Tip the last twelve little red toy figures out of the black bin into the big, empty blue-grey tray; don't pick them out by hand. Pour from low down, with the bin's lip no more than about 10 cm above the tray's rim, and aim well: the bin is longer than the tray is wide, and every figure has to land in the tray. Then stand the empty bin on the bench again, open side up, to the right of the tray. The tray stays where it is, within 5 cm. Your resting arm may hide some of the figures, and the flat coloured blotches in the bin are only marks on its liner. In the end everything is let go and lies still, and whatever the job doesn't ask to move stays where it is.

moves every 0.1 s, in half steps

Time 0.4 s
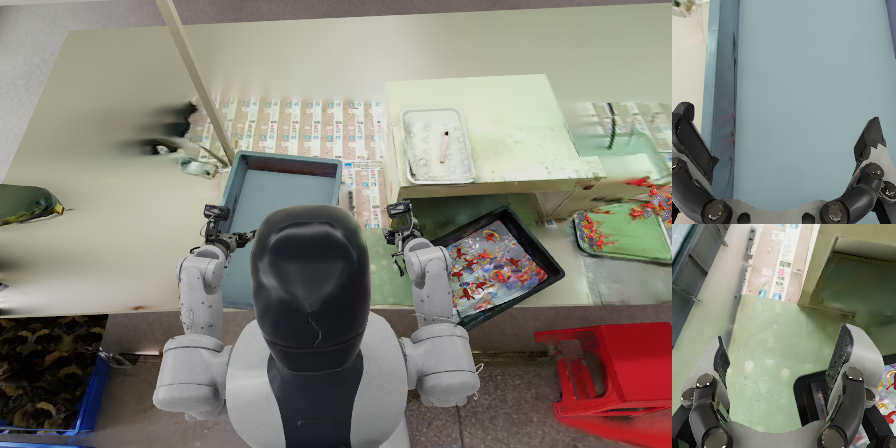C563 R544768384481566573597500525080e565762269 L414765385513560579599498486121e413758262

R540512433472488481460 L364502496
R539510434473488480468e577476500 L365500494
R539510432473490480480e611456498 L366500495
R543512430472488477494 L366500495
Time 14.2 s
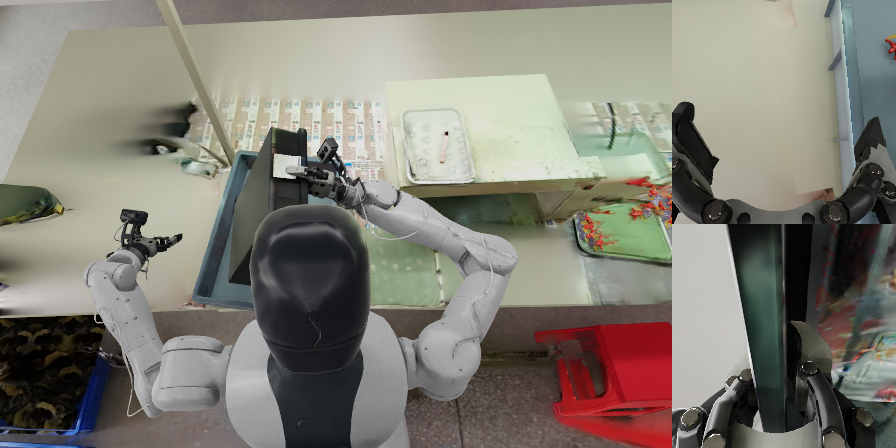C563 R465684381409460511460591496011e589710331 L359765383511560579599499487121e389749267

R541446448503502470490
R553436442505502464490
R556438442506504459490
R557452453507506460490e555448446
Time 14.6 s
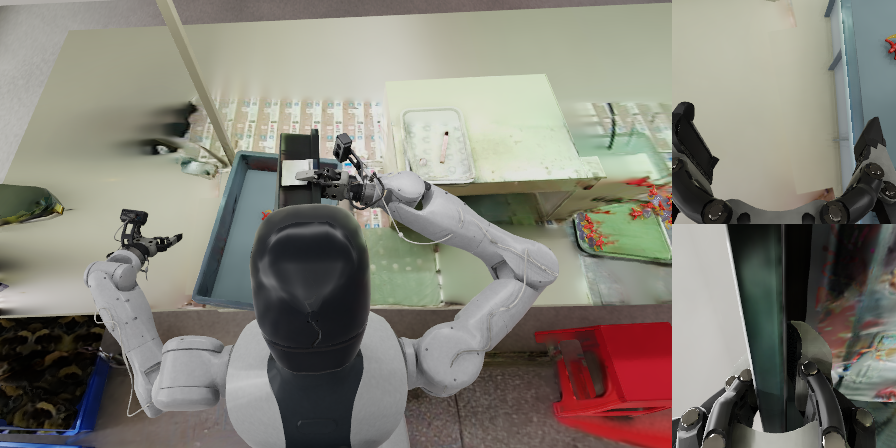C563 R474674369402486511486599497011e602697322 L359765383511560579599499487121e389749267

R556462462507506460490e543460452
R554486475504508461490
R552496484504508461490
R554518495503510460490
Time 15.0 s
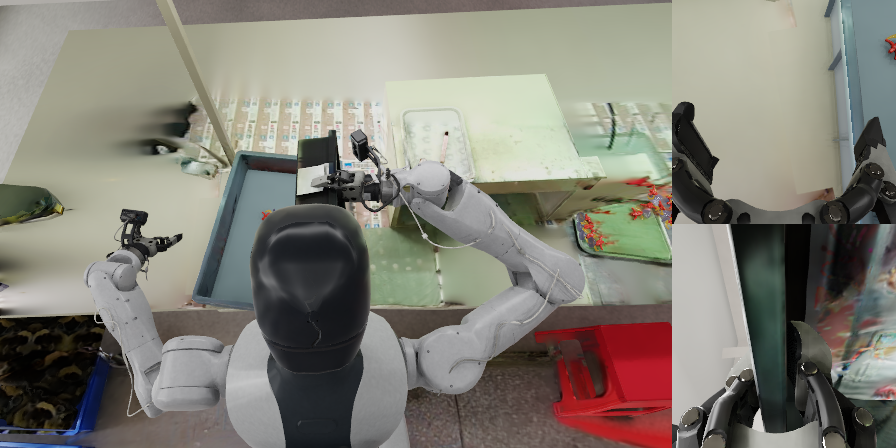C563 R483672363402515514515599499011e608690315 L359765383511560579599499487121e389749267

R553528499503508460490
R557544507501508458490
R559556511500508460490
R568574519500510460490
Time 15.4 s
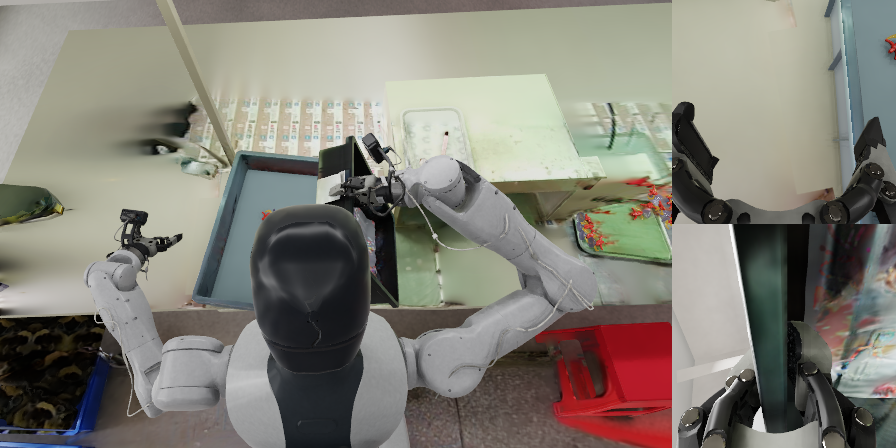C563 R494682363411543518543590499011e610686310 L359765383511560579599499487121e389749267

R576584519498510459490
R583594519497508460490
R588598516496506465490
R592604517494506468490
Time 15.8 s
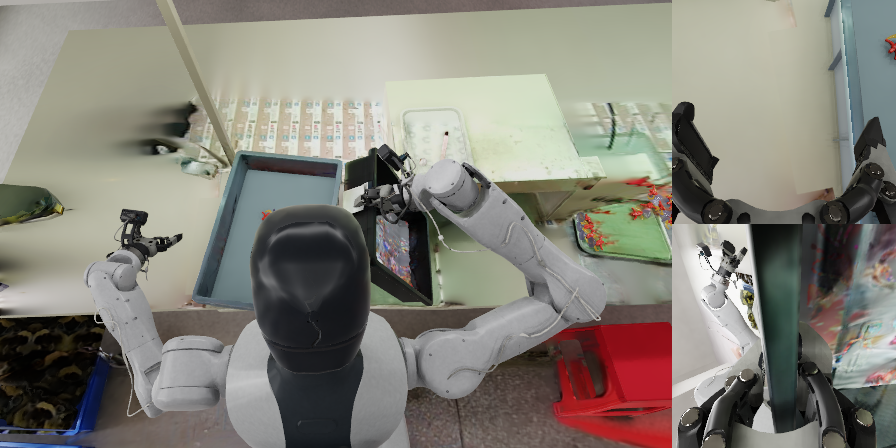C563 R507698365424562521563577499011e613686306 L359765383511560579599499487121e389749267

R592602511494506471490
R588604509496504472490
R590604507496502472490
R588608503495502474490
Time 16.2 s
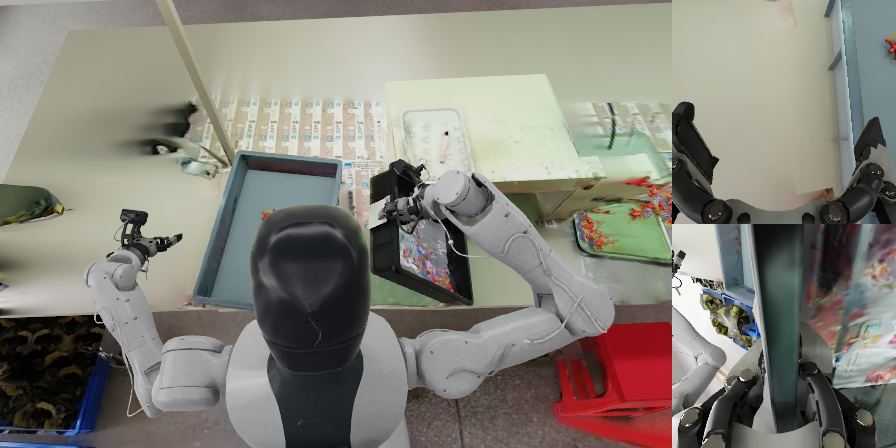C563 R526719366440577520579561499012e616689298 L359765383511560579599499487121e389749267

R584612501494502475490
R581616498495502474490
R578618496495502474490
R570622493494500471490
